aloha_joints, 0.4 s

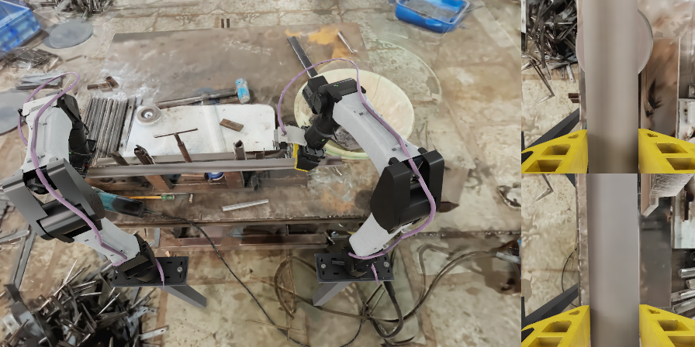R joints 19 90 83 -80 -23 -70, 244 -137 198, -8 39 -92, 100 2 -8, 31. L joints 25 90 81 -77 -21 -64, 236 466 186, -9 35 -93, 100 1 -9, 31. Camera -187 -44 849, 52 1 -85, -2 -100 -3
[0.436, 1.573, 1.414, -1.339, -0.366, -1.113, 0.32, 0.330, 1.563, 1.444, -1.397, -0.403, -1.225, 0.33]

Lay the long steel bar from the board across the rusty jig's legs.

[0.413, 1.605, 1.367, -1.193, -0.399, -1.116, 0.00, 0.314, 1.570, 1.401, -1.316, -0.408, -1.223, 0.00]
